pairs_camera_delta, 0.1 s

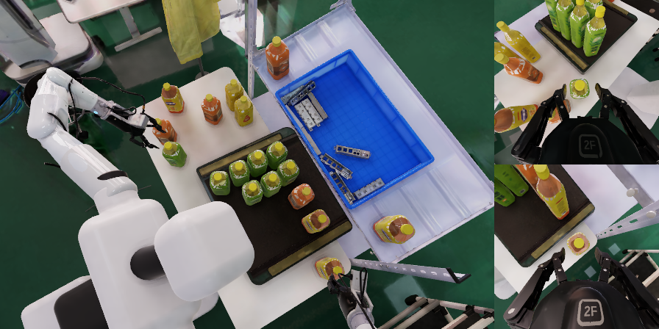R 347 414 1114, 7 -16 99, 98 18 -4, 65. L -357 -101 1258, 63 38 68, -28 92 -26, 66. Camera 1446, 0 -27 -96

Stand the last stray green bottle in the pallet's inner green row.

R: position x=+0 y=+0 z=+0 rotation rx=+0.1 ry=+0.0 rz=+0.0 grip=+1 | L: position x=-7 y=-1 z=+7 rotation rx=+0.2 ry=-1.2 rz=-0.2 grip=+1
